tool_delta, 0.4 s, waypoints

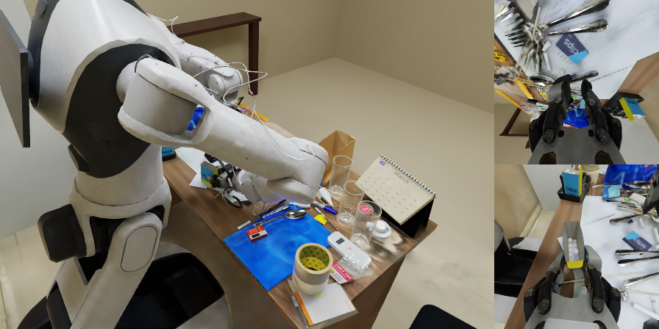R -123 727 875, -68 38 63, 68 0 73, 28. L -78 701 1056, -1 100 5, -77 2 -63, 16. Camera 784, 0 61 79, 100 0 0

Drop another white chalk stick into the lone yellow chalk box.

R500500500500500500497 L470459535499481507501
